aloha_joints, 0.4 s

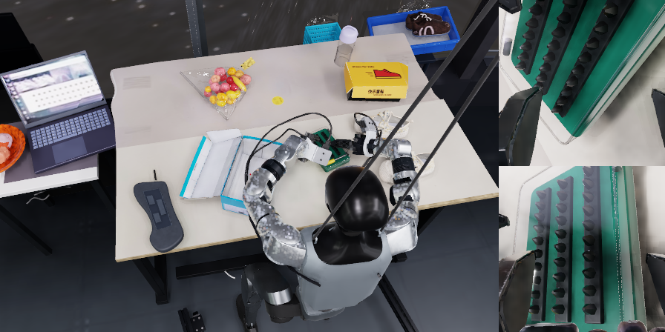R joints -56 -38 6 39 50 63 32, 415 -129 36, 55 66 -51, 31 -73 -61, 63. L joints -75 27 -58 29 17 -1 -52, 405 -35 38, 43 -51 -75, -58 48 -66, 59. Camera -326 255 1088, 55 -6 -84, -11 -99 0
[-1.308, 0.479, -1.005, 0.499, 0.291, -0.016, -0.902, 0.71, -0.984, -0.657, 0.112, 0.674, 0.879, 1.103, 0.561, 0.75]

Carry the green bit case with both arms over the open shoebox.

[-1.329, 0.418, -1.018, 0.600, 0.297, -0.045, -0.877, 0.69, -1.010, -0.624, 0.134, 0.735, 0.852, 1.059, 0.567, 0.75]
